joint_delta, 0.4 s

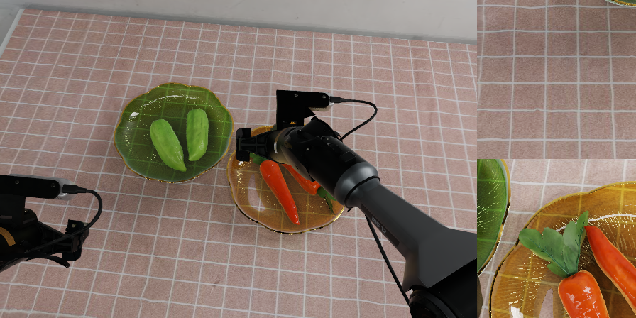R joints 36 110 -82 -15 33 38, 425 -36 116, 51 20 -84, 16 -98 -14, 99. L joints 2 48 -36 -4 50 5, 213 291 170, 52 -1 -85, -3 -100 0, 99. Camera 14 -14 780, 49 5 -87, 10 -100 0

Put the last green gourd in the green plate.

R375323645576593334501 L500500500500500500501
